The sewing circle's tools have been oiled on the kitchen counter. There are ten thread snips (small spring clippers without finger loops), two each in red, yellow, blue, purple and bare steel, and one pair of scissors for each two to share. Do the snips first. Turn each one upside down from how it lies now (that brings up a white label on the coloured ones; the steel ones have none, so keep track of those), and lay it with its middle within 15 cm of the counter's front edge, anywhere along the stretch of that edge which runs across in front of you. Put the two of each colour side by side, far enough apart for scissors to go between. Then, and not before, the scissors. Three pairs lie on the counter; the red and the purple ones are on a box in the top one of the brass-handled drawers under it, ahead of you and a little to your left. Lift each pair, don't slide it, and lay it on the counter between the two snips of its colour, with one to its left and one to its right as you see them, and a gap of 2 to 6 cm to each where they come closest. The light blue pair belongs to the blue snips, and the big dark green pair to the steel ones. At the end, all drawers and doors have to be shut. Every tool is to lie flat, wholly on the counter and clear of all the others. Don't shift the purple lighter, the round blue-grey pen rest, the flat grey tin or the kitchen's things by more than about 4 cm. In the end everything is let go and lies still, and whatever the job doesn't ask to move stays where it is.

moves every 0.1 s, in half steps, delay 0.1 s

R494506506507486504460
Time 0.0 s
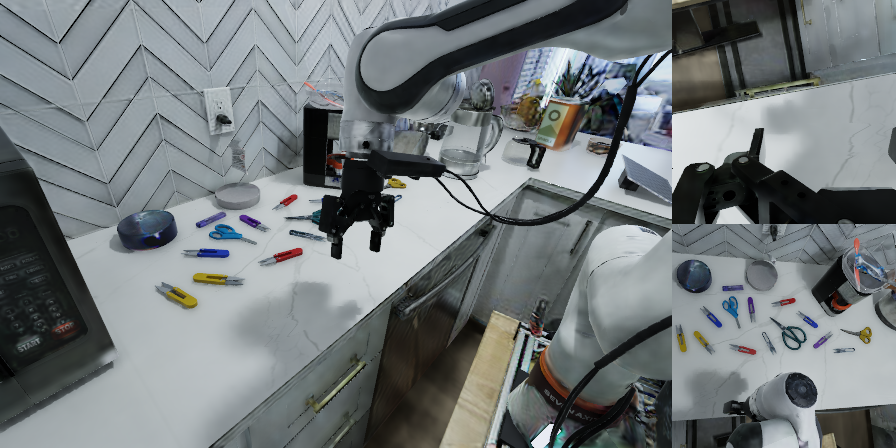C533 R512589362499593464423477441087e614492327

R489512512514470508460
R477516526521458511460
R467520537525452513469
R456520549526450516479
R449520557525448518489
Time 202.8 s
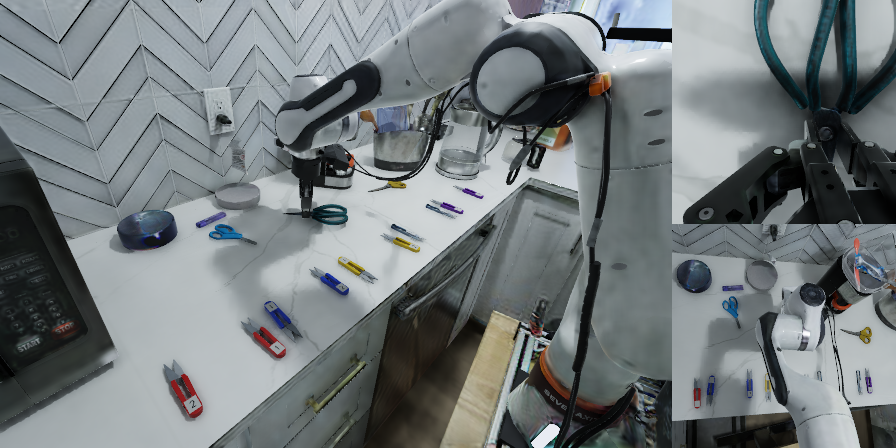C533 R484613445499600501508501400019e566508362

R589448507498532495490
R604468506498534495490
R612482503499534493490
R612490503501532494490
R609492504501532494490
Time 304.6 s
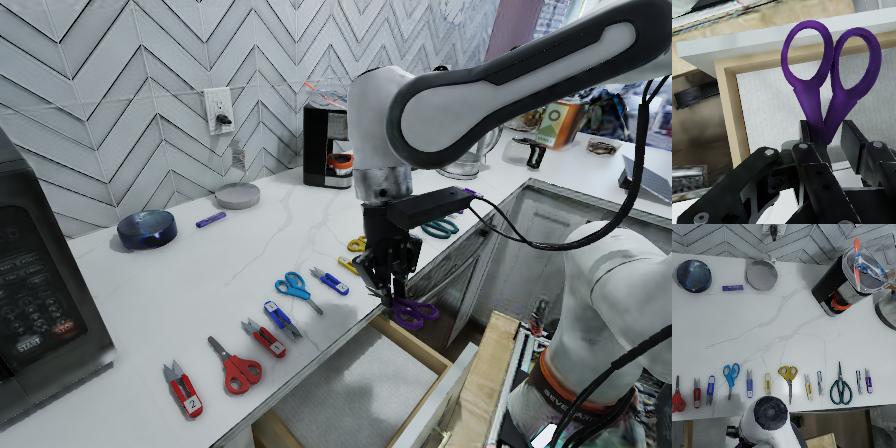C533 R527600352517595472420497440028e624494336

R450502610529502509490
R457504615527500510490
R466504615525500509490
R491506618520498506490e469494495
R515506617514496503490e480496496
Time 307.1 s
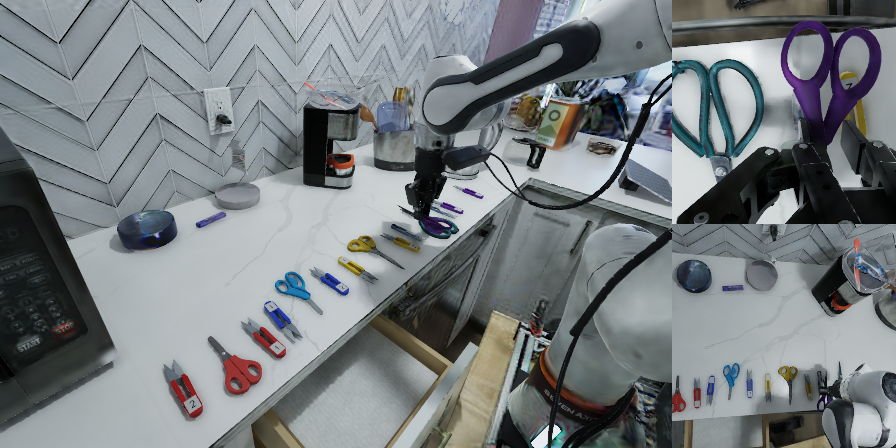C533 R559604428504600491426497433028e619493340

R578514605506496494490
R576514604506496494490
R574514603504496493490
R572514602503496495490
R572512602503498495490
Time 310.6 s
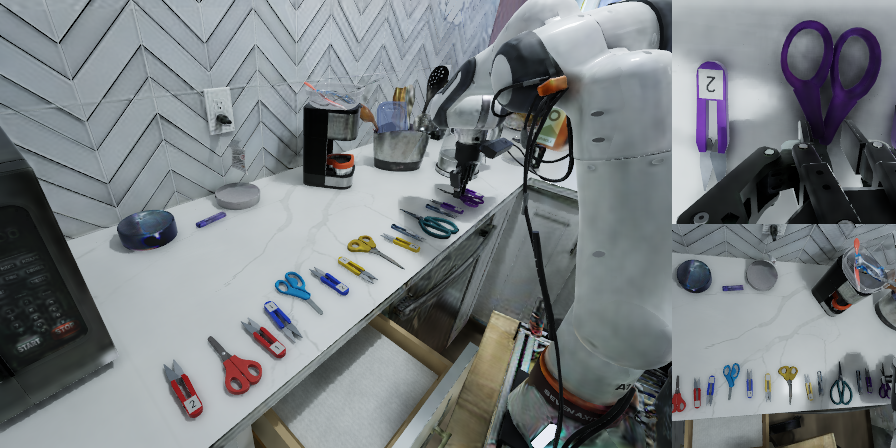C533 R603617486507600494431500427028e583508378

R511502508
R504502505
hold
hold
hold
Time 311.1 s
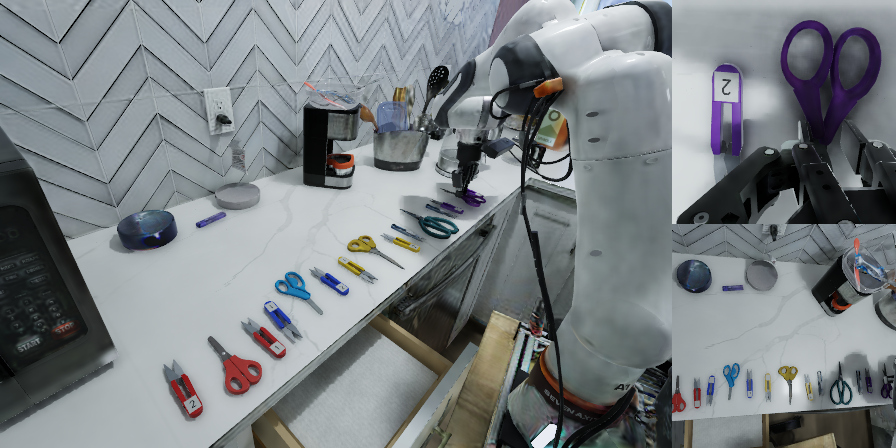C533 R604617487507600494431500427028e583509379

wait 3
R501504498
R501512498
R501514498
R501516498
R503514499500498500518
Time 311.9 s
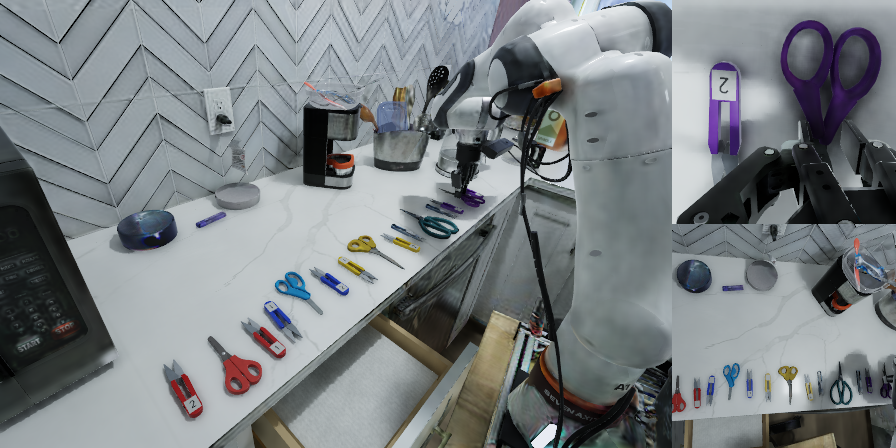C533 R603618487507600493431500427028e583509379

R503510499502498501518
R502508501502498501518
R502506501503500499511
R502506501
R501506498
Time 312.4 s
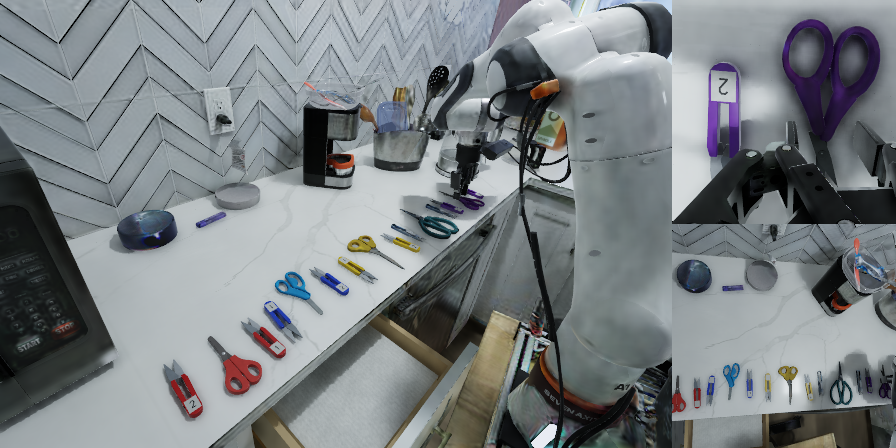C533 R604619487507600494432500427046e583510379

R500506496
R500504496
hold
hold
hold
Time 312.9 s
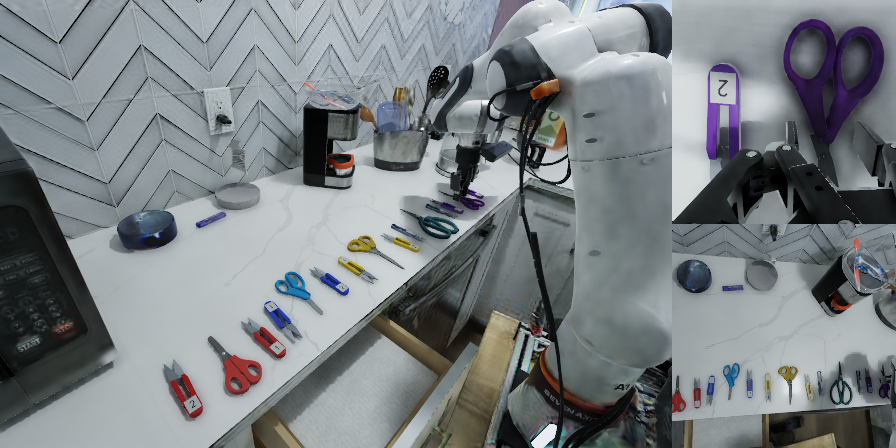C533 R604619487507600494432501427046e583509378

R499496497
R497474496
R497452494500498500500
R480444469496492495500
R468444442493486492500
R456450417489484487500
R451462401489484487500
R451470392489484487500
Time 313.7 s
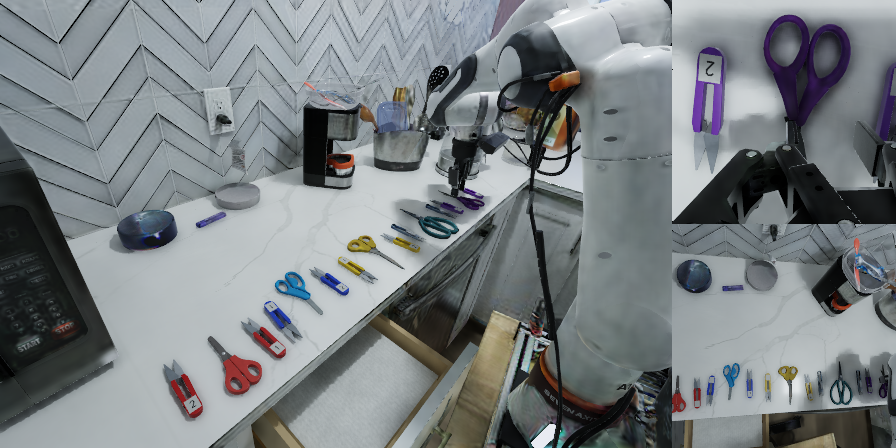C533 R596612480514599494440504420046e585504371

R456476391489484487500
R460478388489486487460
R462480389489486487460
R464480390489486487460
R464482393490486488468
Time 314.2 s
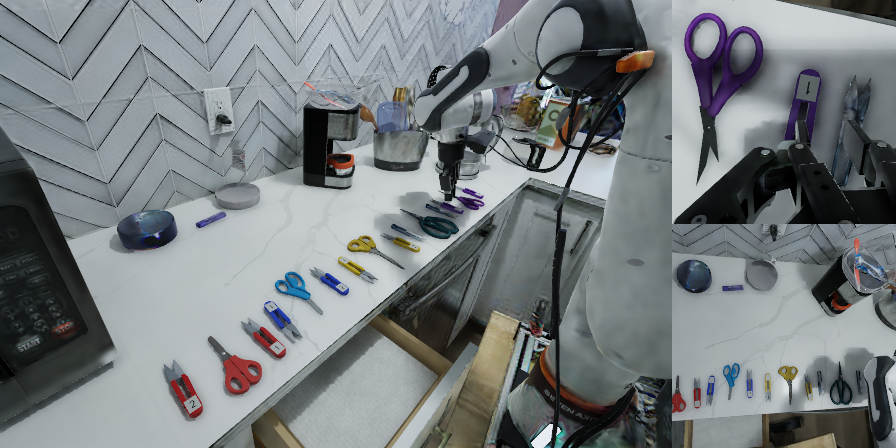C533 R587610465522597492451504413022e590498361

R464482394493486487478
R464482394493486487488
R464482394493484487500
R465482395493486487500
R468484399496486486500
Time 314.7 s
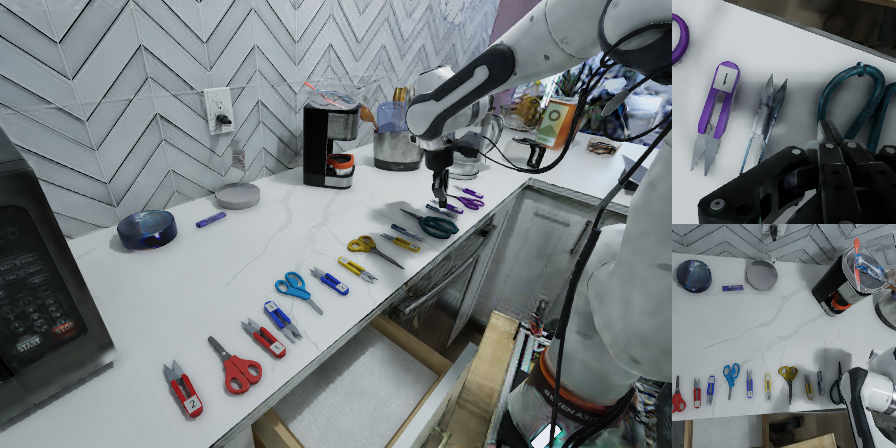C533 R577609448530595492463504407000e598494352

R471484401496486486500
R474486400497486485500
R475486403497486485500
R475486403499486486500
R477486404500488487500
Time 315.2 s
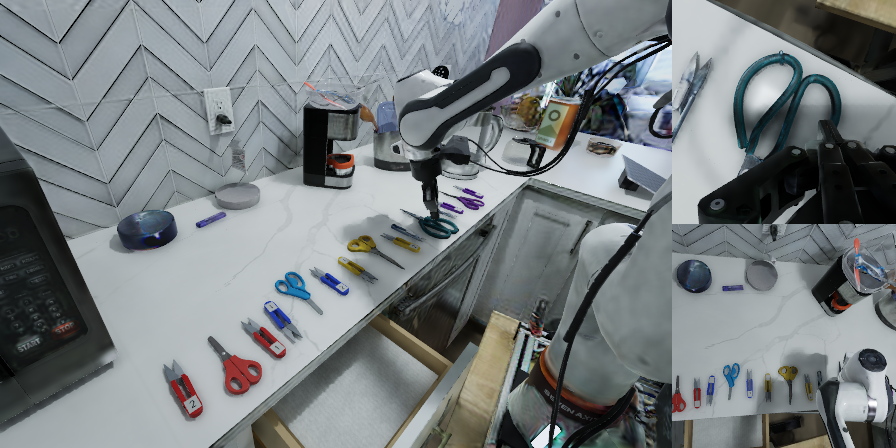C533 R566608429537593494477503403000e606493346

R478486405500488487500
R480486406500488487500
R482488406502488488500
R483488409502488488500
R487488409503490490500
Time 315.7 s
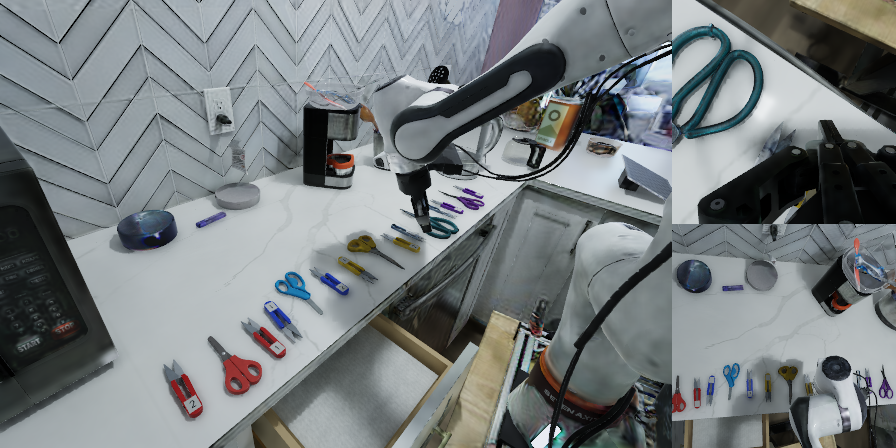C533 R558608414541591498487504401000e611492342

R489488410502492492500
R489490410502492492500e536502474
R491490407501494494500e536502474
R490492404500496496500
R489494401499498497500
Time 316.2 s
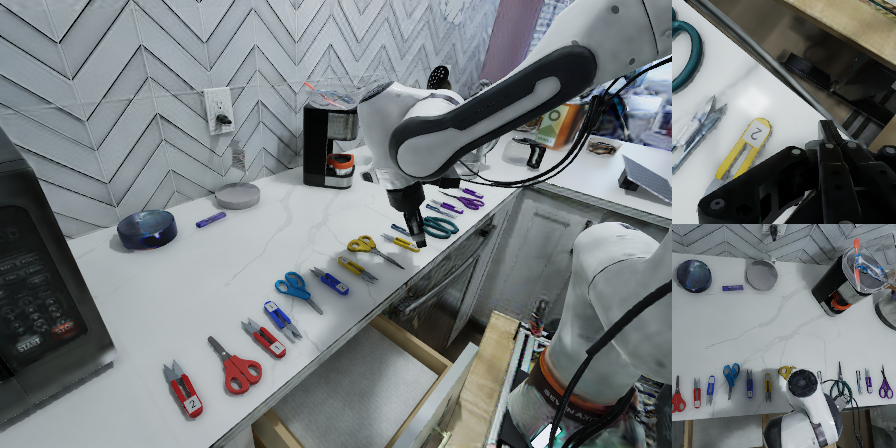C533 R552608398542591503497505400000e616493338

R490494400498498499500
R491496398497500501500
R492496396497500501500
R494496397497500501500
R494496397
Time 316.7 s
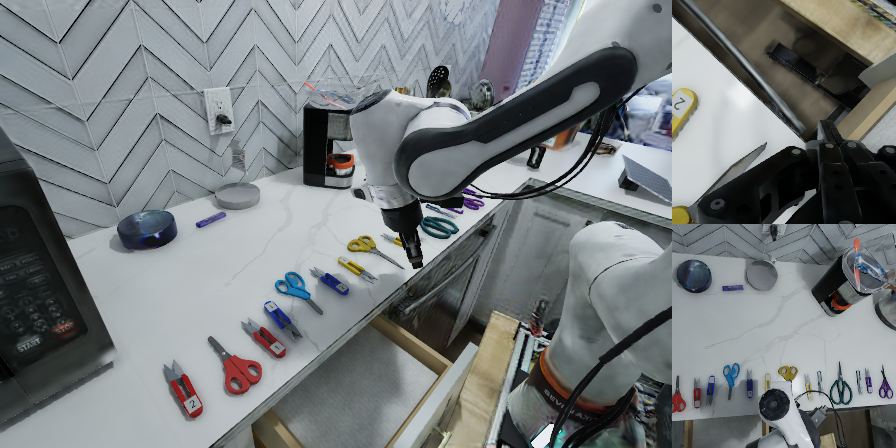C533 R546609380539592505502504400000e621493336

R496498398497502501500
R496500398497502501500
R496502401496500503500
R494502401
R494504401496500503500
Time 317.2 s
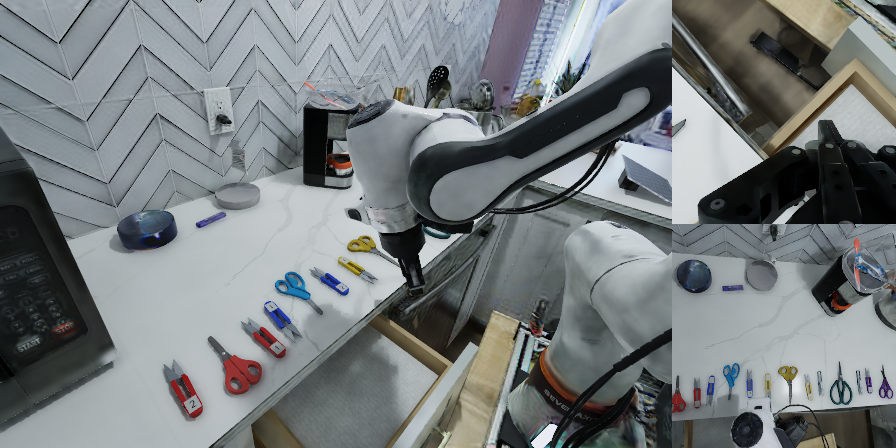C533 R543610361537593504506502400000e625494335

R492506400495500504500
R489508401497500505500
R489512401496502507500
R491512402496502507500
R493514403496500507500
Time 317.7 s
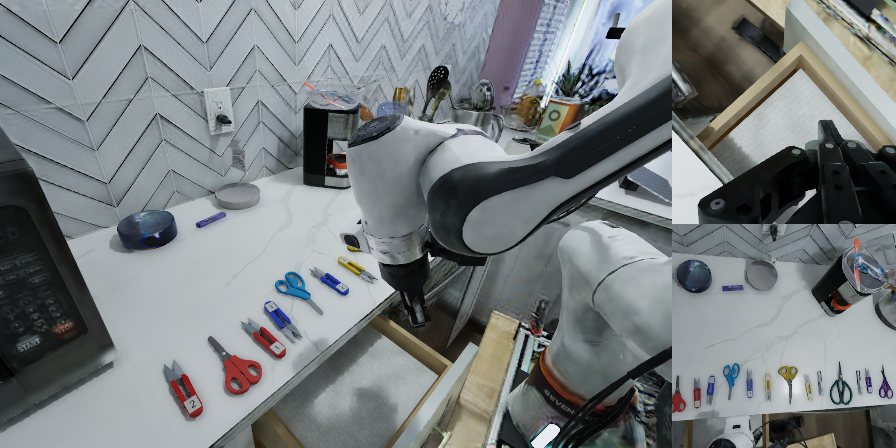C533 R539611343533594503509500400000e627495335

R493514403497500505500
R494516401497500505500
R494518401497500505500
R497522403494498506500
R500524402494496506500
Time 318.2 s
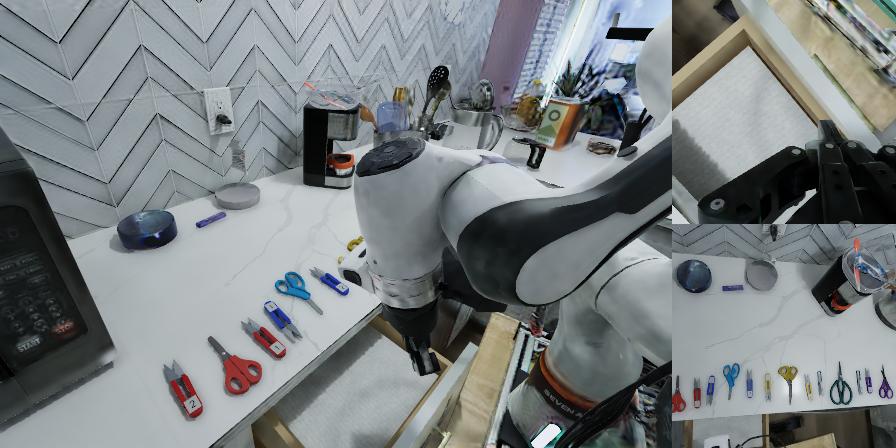C533 R537615323526596502514498401000e627495336

R500528402495496504500
R505534405495494504500
R508540404495492504500
R512544409495492504500
R521560423503486504500
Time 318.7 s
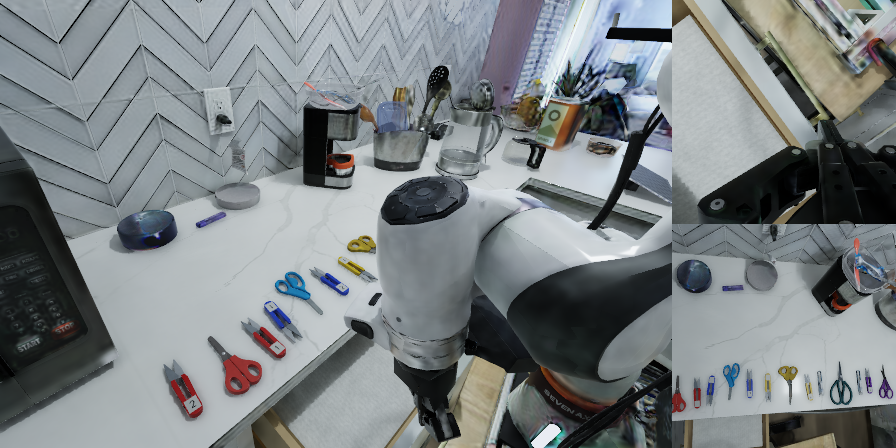C533 R537619307520598501521496402000e625494337

R528568440507482504500
R529572454510482503500
R526558468508488502500
R518550483509492500500e463494476
R512544490511494501500
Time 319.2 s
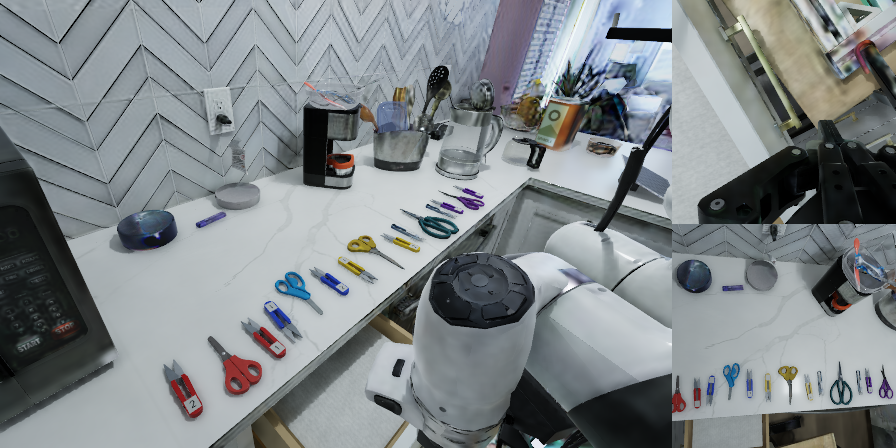C533 R541630299516599507533501406000e620493335

R507542495511496501500
R505538498511496501500
R503534504511498501500
R502530505511498501500
R500528504509498500500
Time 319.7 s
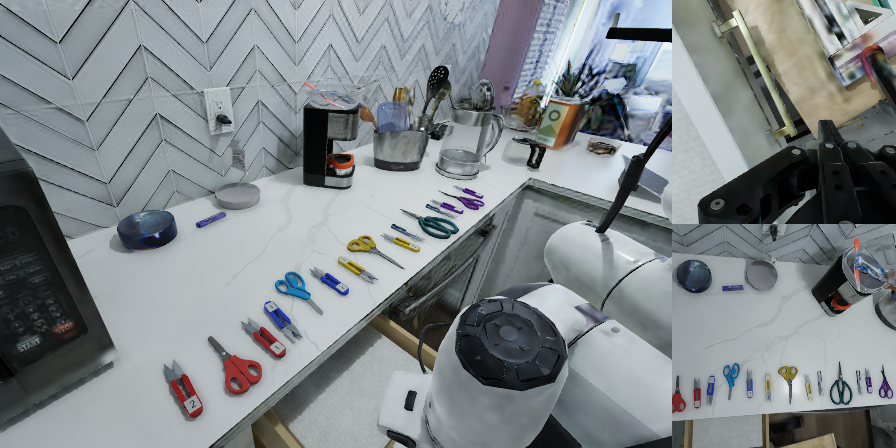C533 R543636297513599512538506408000e616492331

R501526503509498500500
R501526503509500500500
R501522503509502500500
R500516504507502499500
R500510504505502498500
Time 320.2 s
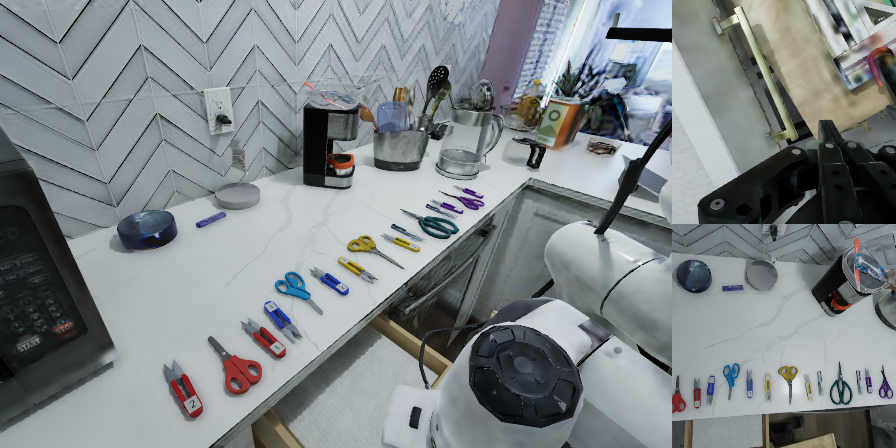C533 R543639297511598515540509409000e613492330

R499508506
R497506505
R497506505
R498506504
R497504501
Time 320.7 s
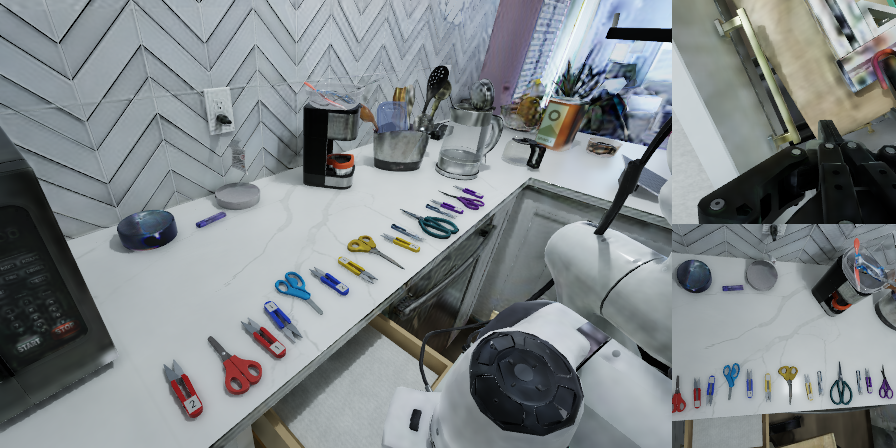C533 R544639298511598516539510409000e612492329

hold
R497500496
R497498496
hold
hold
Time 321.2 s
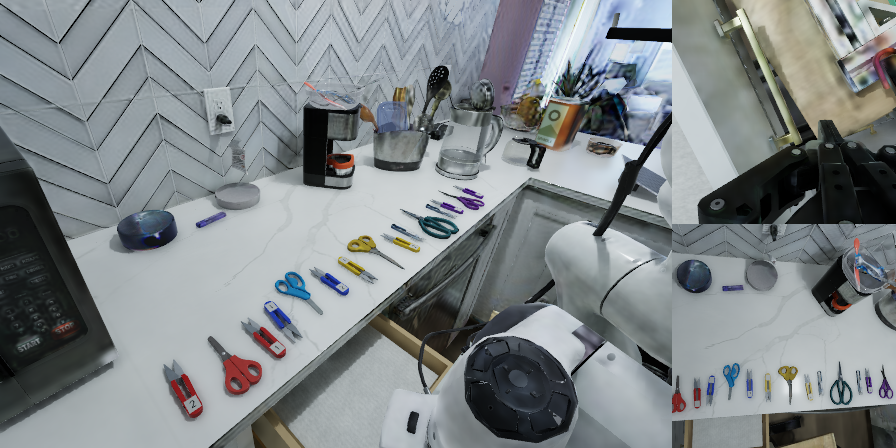C533 R543640298512598516539511408000e611492329

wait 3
R496508507
R491518513
R483526518
R479530518
R481526515
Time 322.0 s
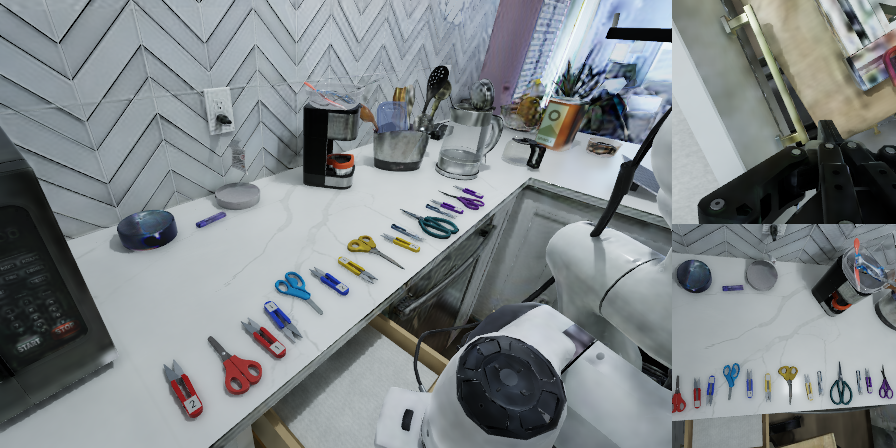C533 R541642300512598517539512409000e608492328

R482518513
R483512511
R483508511500500500500
R482506513502498501500
R481506515504498502500
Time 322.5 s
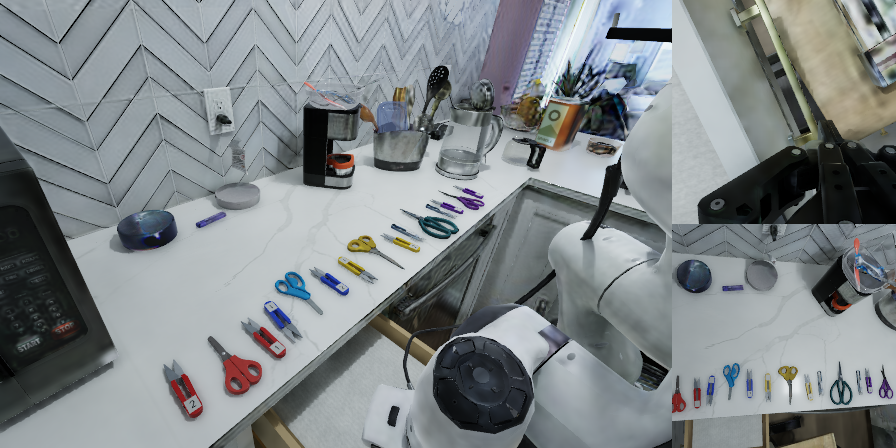C533 R539644302512598518539512409000e603492327

R478506516
R478504516504500502500
R462504529512496507500
R448504542523494512500
R435504554534490516500
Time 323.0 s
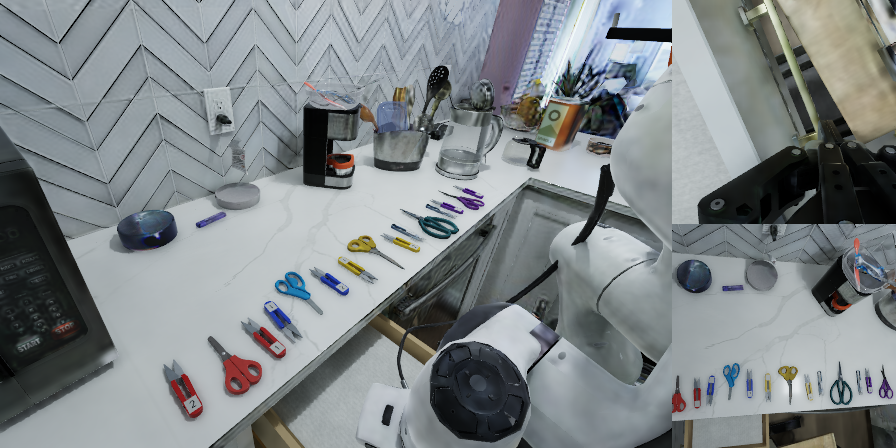C533 R535644306508596525541520411000e600492326

R428504559541488517500
R427502561544488519500
R427502561547490518500
R427502561549490519500
R427502561548490521500
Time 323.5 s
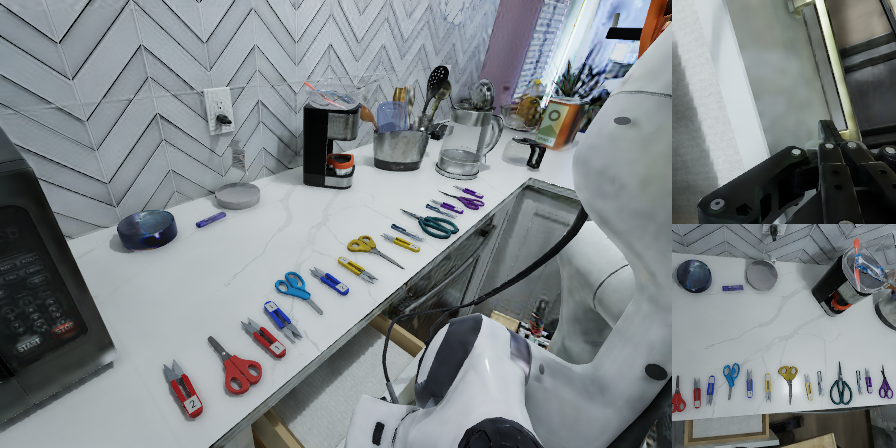C533 R523644318491585552544550425000e590494325

R424502561550490522500
R423502563550490522500
R422500565547490523500
R423500563545490522500
R431500556538492518500
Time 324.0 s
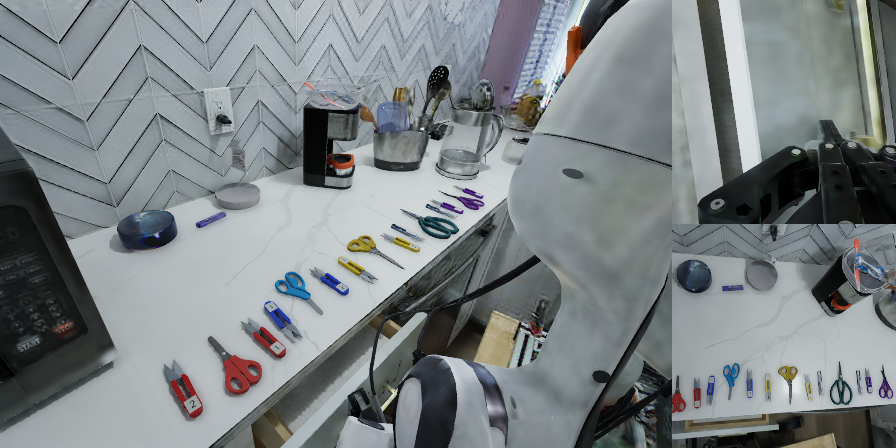C533 R511645329474565572540575447000e575498324

R440498549531494514500
R449498545524496510500
R456496544520498509500
R463492539515500506500
R470492534512500502500
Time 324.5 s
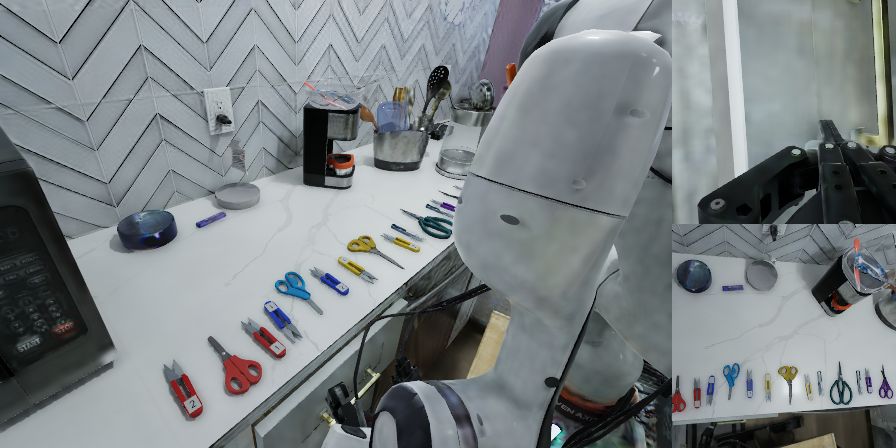C533 R502646335467553578536583458000e565503325

R476490532509500500500
R477490531509500500500
R479490532509500500500
R479490532507500499500
R479490530507500499500
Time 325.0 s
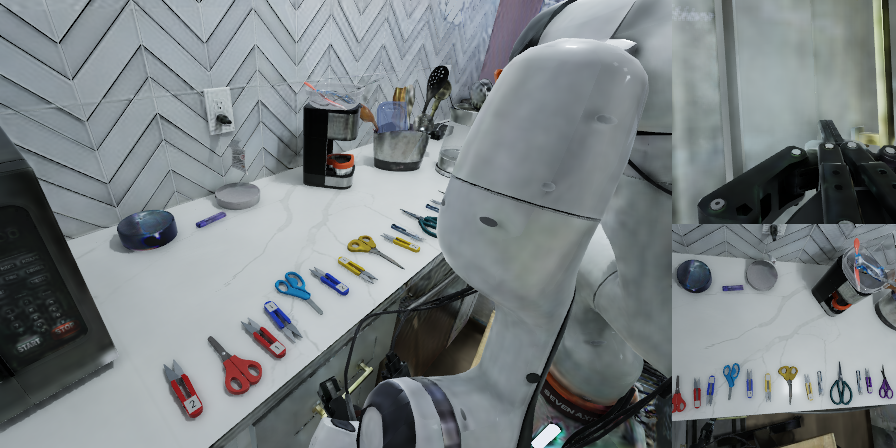C533 R499646338467552579535584459000e563504325

R479490530507500499500
R479490532505500498500
R479490530505500498500
R483490527505500498500
R488490523505500498500
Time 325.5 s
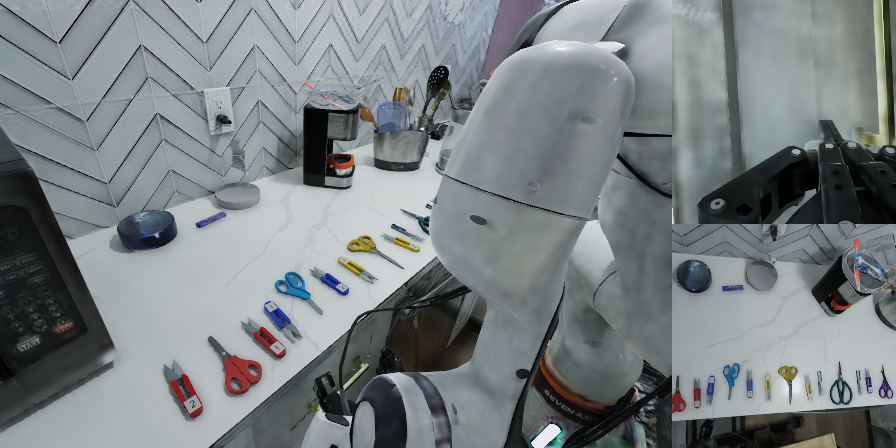C533 R497646340466551579534585460000e562505326

R491490520506500497500
R492490519506500497500
R492490519506500497500
R494490520506500497500
R496492516
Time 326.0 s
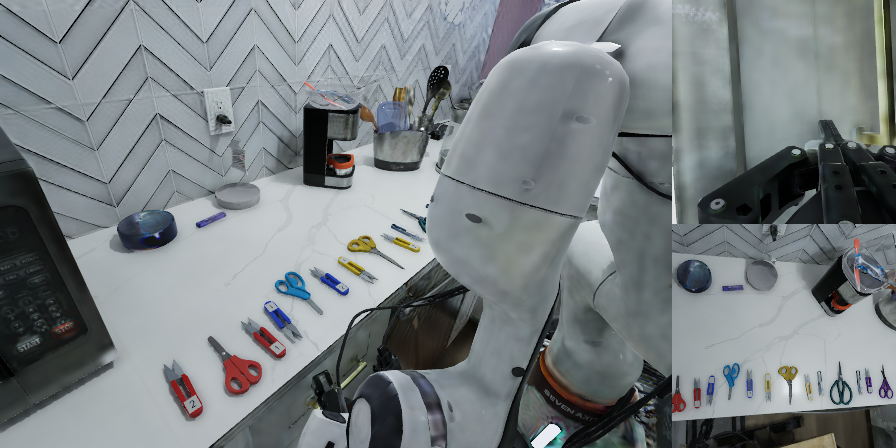C533 R496646341467551579535585460000e562505326

R498492512
R498492512
R498492512
R498492512
R498492512
R498492512
R498492512
R498492512
R498492512
R498492512
R514490496
R531486480
R548480465500502500500
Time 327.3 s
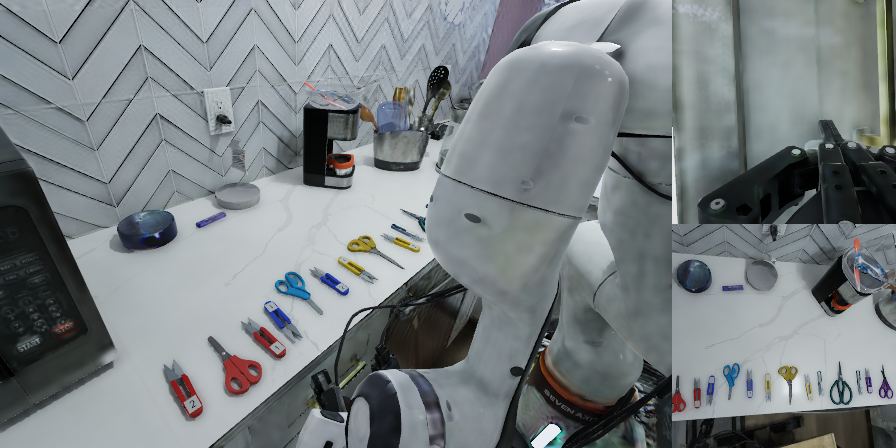C533 R497645340466550580536585461000e562505325

R565476451
R560476455
R565464455490502497500
R569458455483504493500
R575450454472506489540
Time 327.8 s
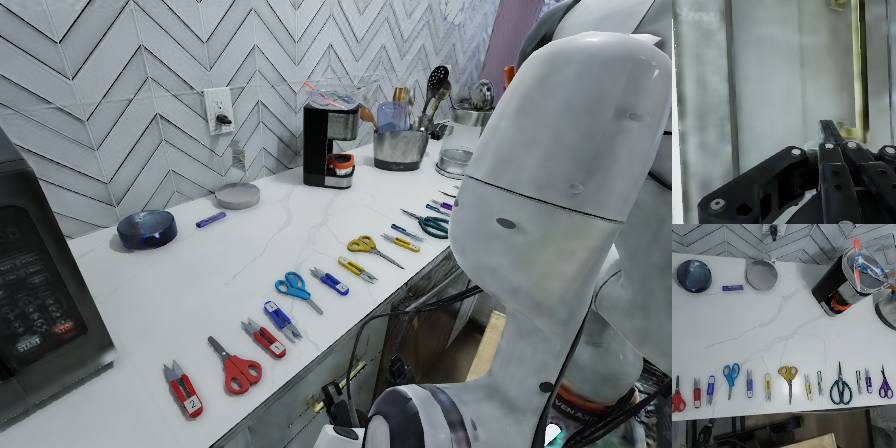C533 R502643334468553579537583459000e568502323

R574442451464506487540
R559450466471502491540
R545462483481500497540
R538480493489500499540
R537498495492500498540
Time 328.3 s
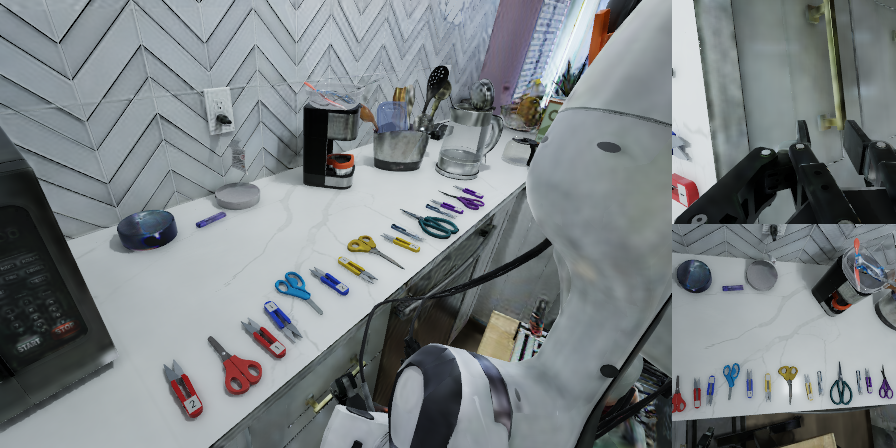C533 R507635329472564571539576447046e583496324

R533506493493502496539
R530508491493502496529
R523504492495500497520
R514498494496500498510
R506496497
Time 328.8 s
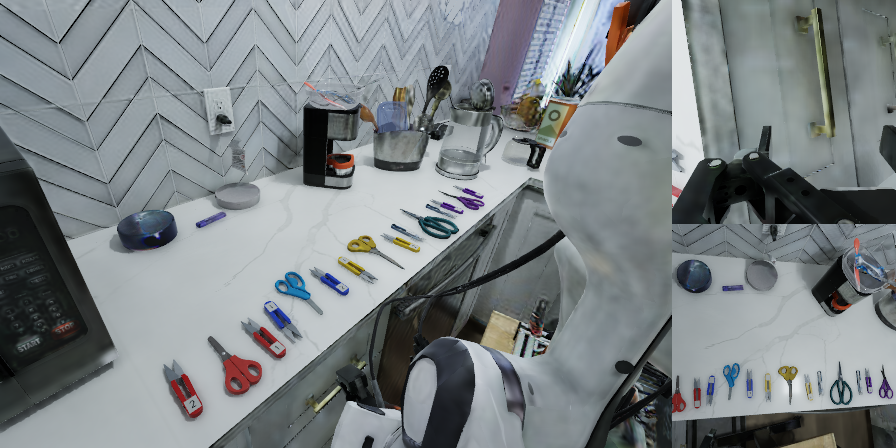C533 R511636328473567570540573445080e586495324

R503496499
hold
hold
hold
hold
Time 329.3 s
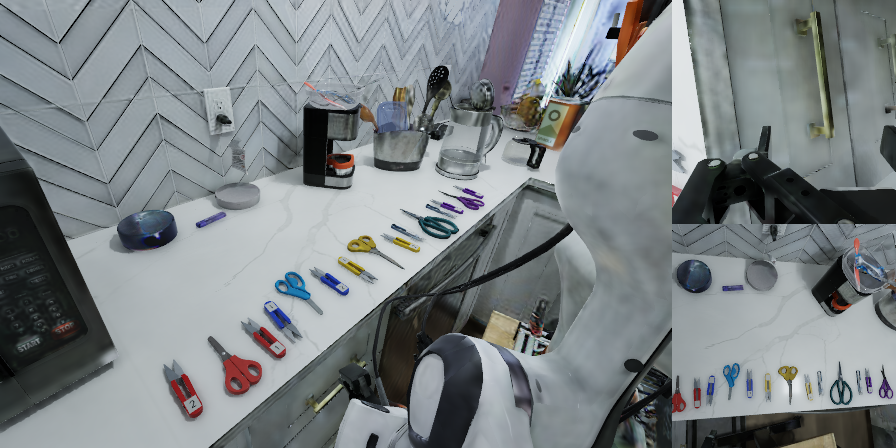C533 R512635328473567569540573445079e588494324

hold
hold
hold
hold
hold
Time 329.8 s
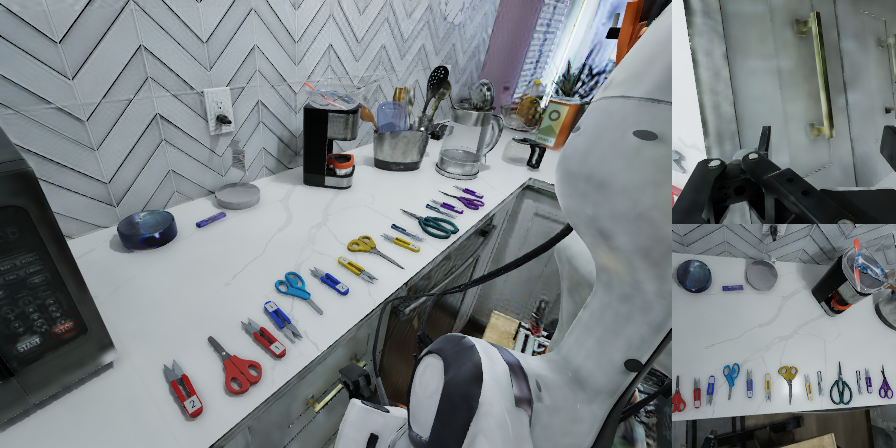C533 R512635328473567569540573445079e588494324

hold
hold
hold
hold
hold
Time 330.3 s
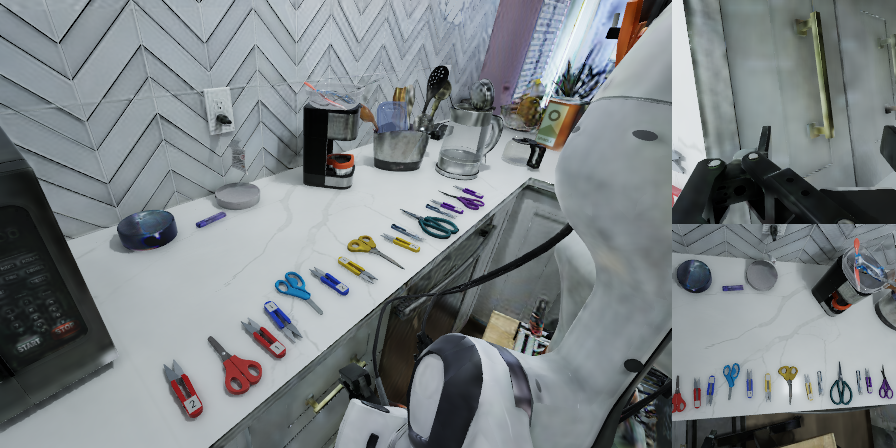C533 R512636328473567569540573445079e588494324

hold
hold
hold
R496500500
R496500500
done
